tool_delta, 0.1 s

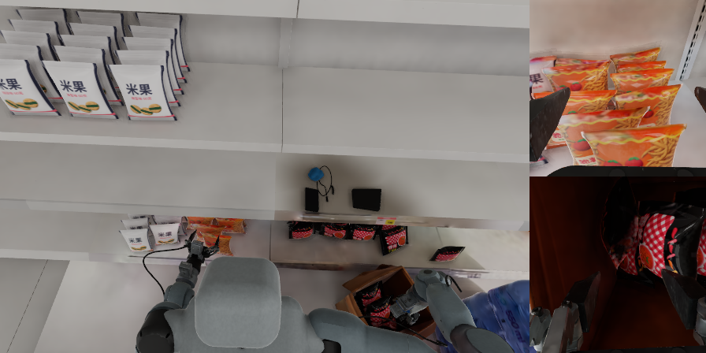R 568 1303 189, -1 99 -16, -40 15 91, 57. L -216 1217 504, 21 27 94, 98 -1 -22, 101. Camera 1602, 2 84 55, 100 -2 0

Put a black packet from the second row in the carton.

R508519448490495498509
